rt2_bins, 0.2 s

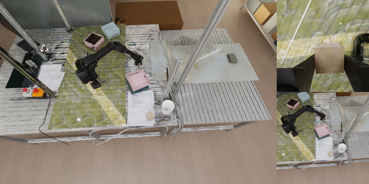R 361 309 139, 17 11 -98, 54 -84 0, 45. Camera 2 865 1084, 0 -45 -89, -100 0 0

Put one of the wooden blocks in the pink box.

0 171 67 127 129 127 93 255
